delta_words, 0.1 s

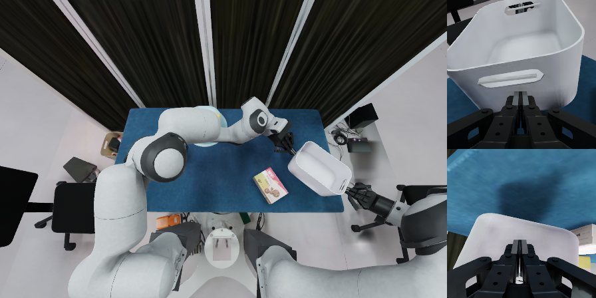R 546 748 92, -62 54 58, -63 10 -77, 1. L 333 739 268, 70 48 -52, -63 9 -77, 1. Camera 858, 0 93 36, 100 0 0

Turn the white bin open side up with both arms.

R left 12 down 36 away 3 tipaway 4 cw 1 tipright 7 close 1 L left 4 down 44 near 4 tipaway 9 ccw 1 close 1
